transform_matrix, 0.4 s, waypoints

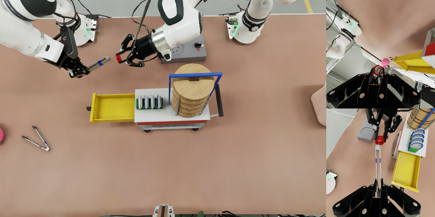R 409 -317 281, -13 34 -93, 93 36 0, 16. L 361 -167 299, 8 -89 -45, 80 32 -50, 32. Camera 829 27 933, -35 -2 -94, 0 100 -2
right matrix: -0.333 0.934 -0.131 0.409 0.870 0.358 0.340 -0.317 0.364 0.000 -0.931 0.281; gripper: 0.016
left matrix: -0.595 0.800 0.081 0.361 0.315 0.324 -0.892 -0.167 -0.740 -0.505 -0.445 0.299; gripper: 0.032

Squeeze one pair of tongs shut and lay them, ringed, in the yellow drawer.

right matrix: -0.334 0.933 -0.131 0.410 0.869 0.359 0.339 -0.316 0.364 -0.001 -0.931 0.280; gripper: 0.000
left matrix: -0.586 0.807 0.077 0.355 0.300 0.304 -0.904 -0.173 -0.753 -0.507 -0.420 0.320; gripper: 0.000
